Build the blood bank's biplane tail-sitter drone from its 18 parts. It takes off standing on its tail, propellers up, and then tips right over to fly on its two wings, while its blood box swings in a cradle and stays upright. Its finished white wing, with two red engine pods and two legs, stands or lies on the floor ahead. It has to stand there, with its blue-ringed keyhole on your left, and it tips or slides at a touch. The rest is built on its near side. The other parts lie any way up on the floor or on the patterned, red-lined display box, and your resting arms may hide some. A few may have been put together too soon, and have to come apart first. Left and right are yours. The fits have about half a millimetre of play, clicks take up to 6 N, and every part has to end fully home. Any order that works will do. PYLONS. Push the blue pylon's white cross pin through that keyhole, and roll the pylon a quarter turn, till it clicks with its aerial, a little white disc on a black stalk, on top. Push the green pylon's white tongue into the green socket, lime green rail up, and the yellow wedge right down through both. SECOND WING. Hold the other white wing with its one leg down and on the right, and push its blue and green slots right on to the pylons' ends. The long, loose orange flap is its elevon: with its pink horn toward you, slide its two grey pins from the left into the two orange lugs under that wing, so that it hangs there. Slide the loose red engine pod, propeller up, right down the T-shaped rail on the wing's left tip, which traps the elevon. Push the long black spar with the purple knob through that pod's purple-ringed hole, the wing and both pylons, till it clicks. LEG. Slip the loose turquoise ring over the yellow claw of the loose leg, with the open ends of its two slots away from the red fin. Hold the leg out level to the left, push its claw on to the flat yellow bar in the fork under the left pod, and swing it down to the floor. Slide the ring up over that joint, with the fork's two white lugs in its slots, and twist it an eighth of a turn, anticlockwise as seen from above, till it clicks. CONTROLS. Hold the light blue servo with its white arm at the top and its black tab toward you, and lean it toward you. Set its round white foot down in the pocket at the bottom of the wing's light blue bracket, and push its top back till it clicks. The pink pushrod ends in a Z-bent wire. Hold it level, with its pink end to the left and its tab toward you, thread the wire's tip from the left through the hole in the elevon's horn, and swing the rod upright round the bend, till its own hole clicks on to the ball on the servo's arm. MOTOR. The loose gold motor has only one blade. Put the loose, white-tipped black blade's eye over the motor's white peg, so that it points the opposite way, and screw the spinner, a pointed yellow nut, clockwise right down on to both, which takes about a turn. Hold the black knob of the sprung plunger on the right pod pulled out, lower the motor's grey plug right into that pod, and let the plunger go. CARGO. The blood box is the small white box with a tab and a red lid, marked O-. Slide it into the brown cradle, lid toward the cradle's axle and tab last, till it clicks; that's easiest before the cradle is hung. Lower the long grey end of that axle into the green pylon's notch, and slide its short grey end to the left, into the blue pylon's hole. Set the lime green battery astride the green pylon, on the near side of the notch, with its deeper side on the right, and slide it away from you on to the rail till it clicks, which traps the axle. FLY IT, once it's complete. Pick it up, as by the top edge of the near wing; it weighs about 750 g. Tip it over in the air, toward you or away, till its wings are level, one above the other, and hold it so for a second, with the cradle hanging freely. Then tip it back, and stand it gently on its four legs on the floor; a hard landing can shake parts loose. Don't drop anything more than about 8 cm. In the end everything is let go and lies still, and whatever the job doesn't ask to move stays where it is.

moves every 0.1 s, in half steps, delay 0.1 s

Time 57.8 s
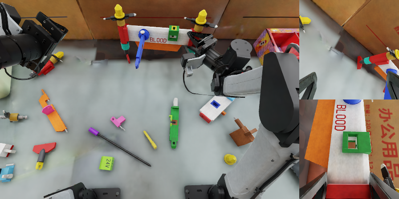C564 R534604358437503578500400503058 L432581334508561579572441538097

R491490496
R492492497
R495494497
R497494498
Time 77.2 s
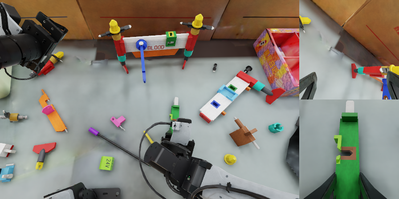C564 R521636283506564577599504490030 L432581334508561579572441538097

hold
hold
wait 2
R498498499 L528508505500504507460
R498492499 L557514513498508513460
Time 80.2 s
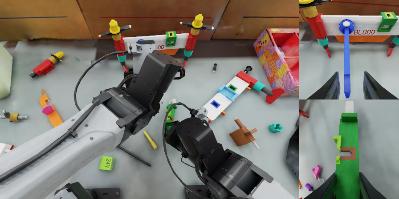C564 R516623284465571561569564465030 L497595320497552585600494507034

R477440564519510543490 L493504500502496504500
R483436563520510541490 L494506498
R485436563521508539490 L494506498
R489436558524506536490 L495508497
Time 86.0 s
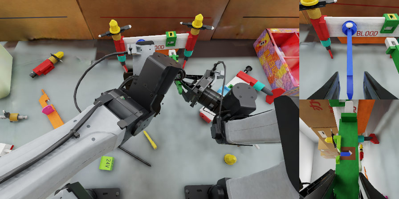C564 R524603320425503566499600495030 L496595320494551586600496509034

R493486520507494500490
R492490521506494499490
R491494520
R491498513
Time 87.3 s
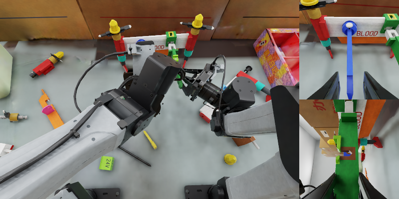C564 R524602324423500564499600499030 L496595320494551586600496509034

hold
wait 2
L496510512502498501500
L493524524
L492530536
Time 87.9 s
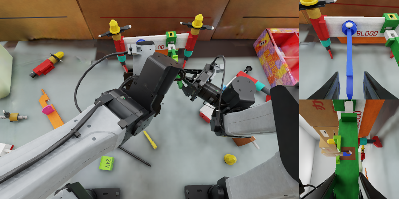C564 R524602324423501564500600499030 L496596321494551586600496509034

L492526543
L496514544507500497500
L501506540508502496500
L504500537508502496500
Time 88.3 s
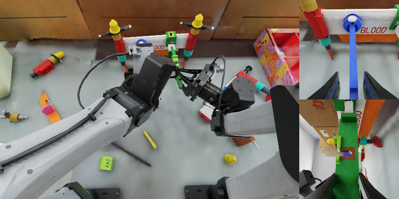C564 R524602324423501564500600499030 L494603326492552585599498510034

L503496527507502497500
L503494524
L503492524505502496500
L499494526
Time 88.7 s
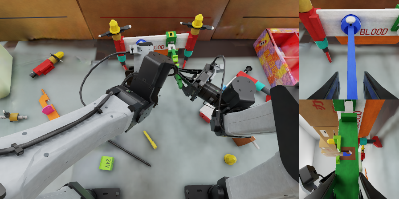C564 R524602324423501564500600499030 L495605329493552585600498509034

L501494527
L502492528507500497500
L504488525507500497500
L504482522507500497475
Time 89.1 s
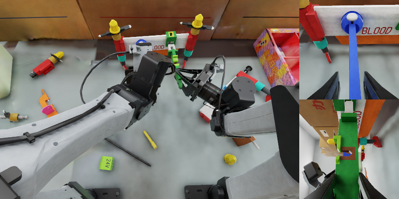C564 R524602324423501564500600499030 L494607331493552585600498509034

L503476519508500496475
L505474518508500496487
L501476516507498497500
L501476516507498497500
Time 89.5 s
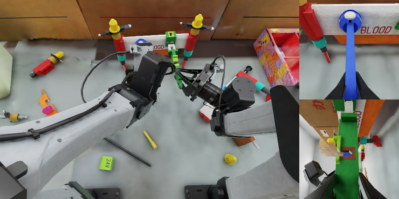C564 R524602324423501564500600499030 L494607332494552585600498509010

L501476516507498497500
L502478514507498497490
L503478509508498496490
L503480507506498495491
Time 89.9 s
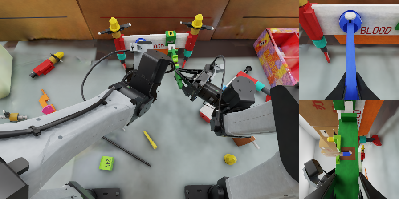C564 R524602324423501564500600499030 L494607333493552585600499509010

L501482506505498496491
L501484506505498496491
L501486506505498496491
L499490502
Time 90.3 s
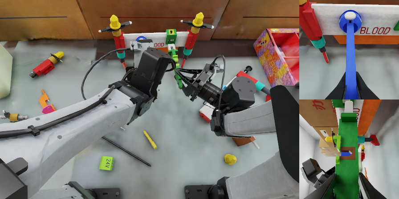C564 R524602324423501564500600499030 L495606333494552585600498508009

L499492502
L499492502
L499492502
L499492502
L499494502
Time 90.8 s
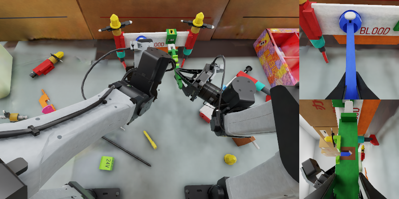C564 R524602324423501564500600499030 L495606333494551586600498508009

L497494500
L498496499
L498496499
hold
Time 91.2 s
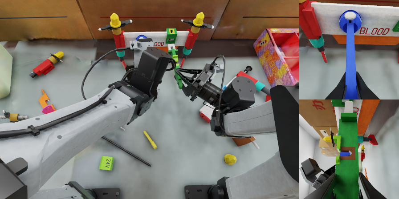C564 R524602324423501564500600499030 L495605334494551586600497509009

hold
hold
hold
hold
hold
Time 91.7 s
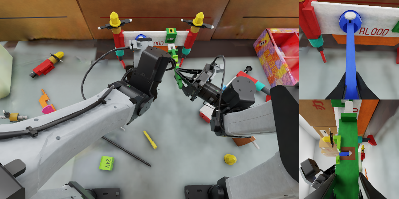C564 R524602324423501564500600499030 L494605334494550586600497509009

hold
hold
L500504500500500500524
L500502500500502500524
L500506497497502500518
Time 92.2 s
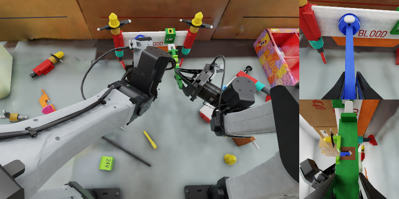C564 R524602324423501564500600499030 L494603334494548588599495510023

L500524493491504506500
L500534490487504508500
L500534490487504508500
L499534492488504506500
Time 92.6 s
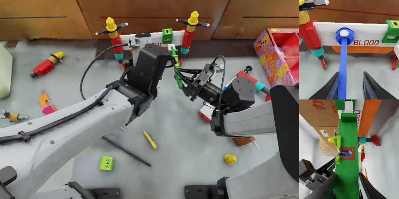C564 R524602324423501564500600499030 L495600335494545589599493510032

L500530493489502505500
L501526496492502504500
L501520496493502503500
L500510497
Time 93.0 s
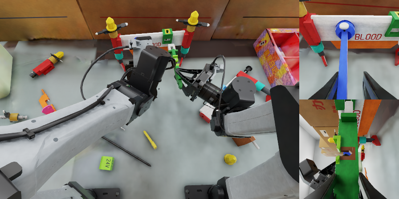C564 R524602324423501564500600499030 L494604334494549587599496510032

hold
hold
hold
L490498493
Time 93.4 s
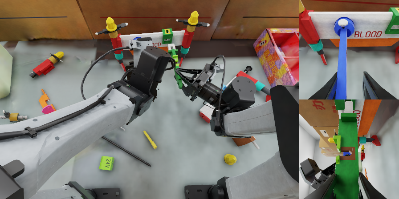C564 R524602324423501564500600499030 L495604334494550586600496509032

L483494486
L490480466
L501456450
L508444440507502497500
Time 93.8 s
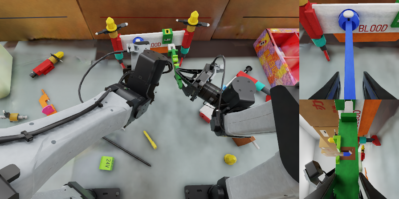C564 R524602324423501564500600499030 L492606331493552585600497509032

L509446435
L498462450505494493540
L492472465505488486540
L487480494508480474523
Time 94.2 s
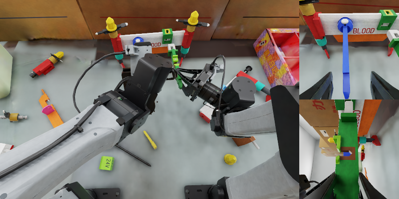C564 R524602324423501564500600499030 L494598323497549587600494507062

L489482512512478465500
L488478528516476455500
L488476538520474450500
L486476544521474449500
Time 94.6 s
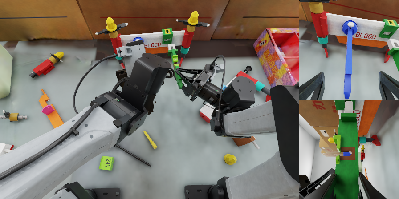C564 R524602324423501564500600499030 L493597323496548588597483514075

L488476545522476447500
L489472544525480444500
L489470544526482442500
L490470542526482442500
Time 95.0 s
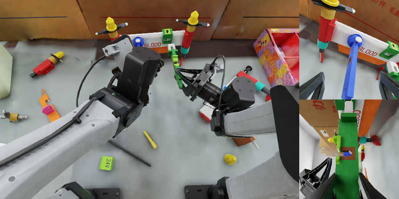C564 R524602324423501564500600499030 L489595331494541591587457525075

L493468541526484445500
L491466540527484443500
L488464538527486443500
L484464537529486445500
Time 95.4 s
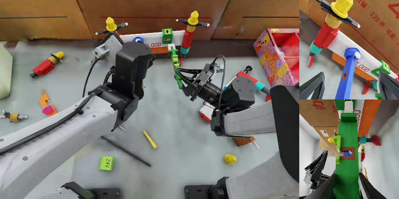C564 R524602324423501564500600499030 L486592337494533594571435527075

L483464535529488445500
L482464533529488445500
L480462532529490445500
L478460531532490444500
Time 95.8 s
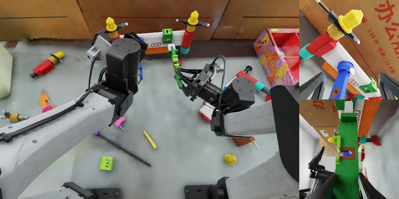C564 R524602324423501564500600499030 L482589342493524597551417524075

L478460528532492444500
L477460526532494444500
L474456523533494445500
L483478520528496456500
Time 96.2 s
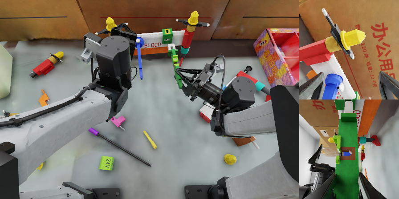C564 R524602324423501564500600499030 L476586346491514599528405516075

L491502516524498466500
L499524512517500475500
L500530510517502480500
L497524508517502483500
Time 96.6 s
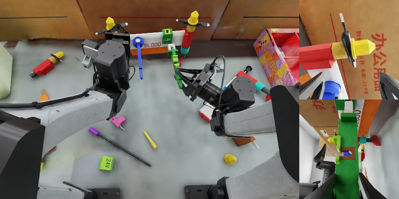C564 R524602324423501564500600499030 L474590349490509599514401510075

L495520507517500483500
L494518501517500483500
L496516499519500484500
L497506500516502487500
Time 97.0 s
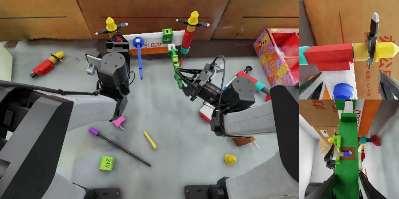C564 R524602324423501564500600499030 L472598350489507599508401507075

L498500499515502489500
L498494499515502489500
L498498496514502490500
L498506496511502491500
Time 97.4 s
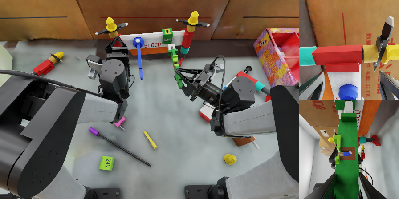C564 R524602324423501564500600499030 L471601349489503599505400504075

L500500497510502492500
L500498497510502492500
L500498497510500492500
L498504496509500491500
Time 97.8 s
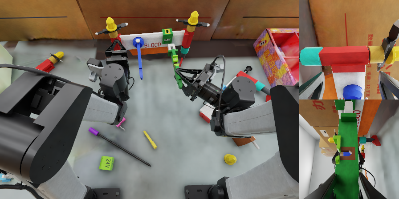C564 R524602324423501564500600499030 L471604349489502599503400502075

L498502496507500493500
L500496497507500493500
L500490500508500496500
L500490500506502495500
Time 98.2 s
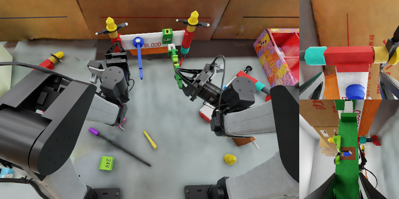C564 R524602324423501564500600499030 L471605348489501599501400501075

L500492500505502496500
L500492500
L501494498
L503496500
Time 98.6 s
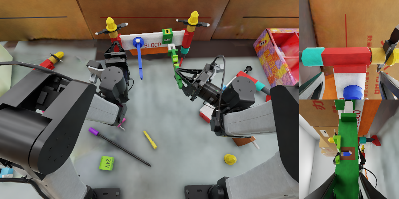C564 R524602324423501564500600499030 L470604349489499599500400499075

hold
hold
hold
hold
